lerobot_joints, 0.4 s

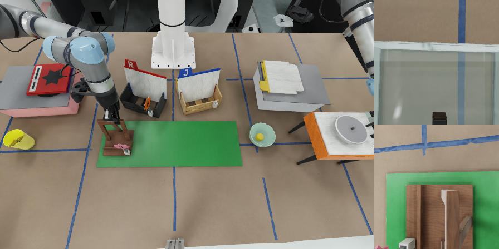R joints 40 -63 106 -89 104 154, 522 -234 148, 25 -1 -97, -97 3 -25, 13. L joints -88 -104 -53 -117 -137 -92, 565 922 104, 0 -1 -100, 100 -3 0, 14. Camera 853 14 801, -42 6 -91, 5 100 4
{"right_j1.pos": 40.4, "right_j2.pos": -63.4, "right_j3.pos": 106.0, "right_j4.pos": -89.4, "right_j5.pos": 104.3, "right_j6.pos": 153.8, "right_grip.pos": 15, "left_j1.pos": -88.2, "left_j2.pos": -103.9, "left_j3.pos": -53.3, "left_j4.pos": -116.7, "left_j5.pos": -136.6, "left_j6.pos": -92.3, "left_grip.pos": 17}

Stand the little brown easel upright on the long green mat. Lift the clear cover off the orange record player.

{"right_j1.pos": 40.3, "right_j2.pos": -63.4, "right_j3.pos": 106.0, "right_j4.pos": -89.4, "right_j5.pos": 104.1, "right_j6.pos": 153.8, "right_grip.pos": 35, "left_j1.pos": -88.2, "left_j2.pos": -103.9, "left_j3.pos": -53.3, "left_j4.pos": -116.7, "left_j5.pos": -136.6, "left_j6.pos": -92.3, "left_grip.pos": 36}
